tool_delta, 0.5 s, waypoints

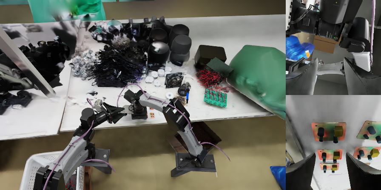R 29 990 453, 0 100 2, -10 -2 99, 53. L -100 803 387, 77 14 62, -1 -97 24, 45. Camera 1003, 2 85 53, 100 -2 0

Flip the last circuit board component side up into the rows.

R509509473496503500501 L500500500500500500500
